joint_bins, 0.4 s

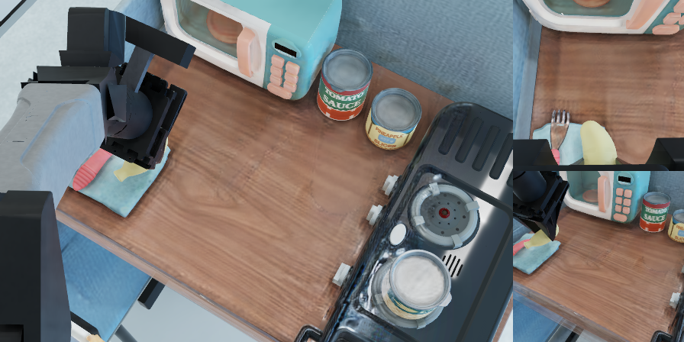R joints 30 90 53 -29 13 24, 283 136 57, 46 0 -89, 4 -100 3, 30. Camera 39 -173 823, 35 21 -91, 51 -86 0

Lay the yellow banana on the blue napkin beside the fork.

142 130 118 132 139 151 53
